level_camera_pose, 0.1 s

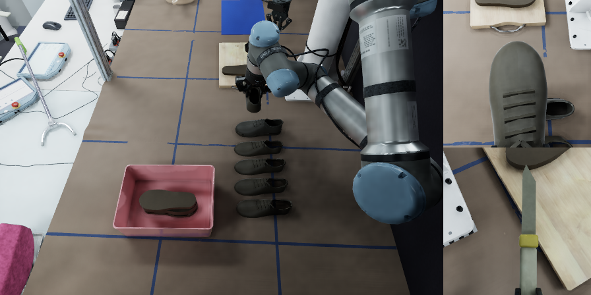R 271 933 1364, -12 97 -23, -87 1 49, 17. L 112 769 768, 1 97 26, 100 1 -5, 47. Camera 1031, 0 82 57, 100 1 0
R568733591488597477413501549017 L528692442501597526600501495047

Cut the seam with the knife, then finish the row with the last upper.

R568733591488597477413501549000 L530689440500597526600500501007
